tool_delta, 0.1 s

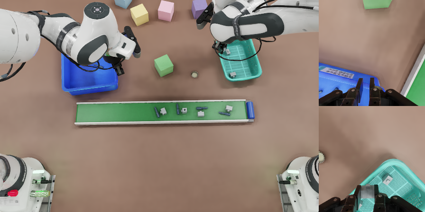R 247 946 594, 13 99 -9, 58 0 81, 23. L -182 940 491, 0 100 -1, 39 -1 -92, 13. Camera 1038, -2 94 34, 100 2 0

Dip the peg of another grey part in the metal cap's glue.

R557430479491498443477 L467458490501500554501
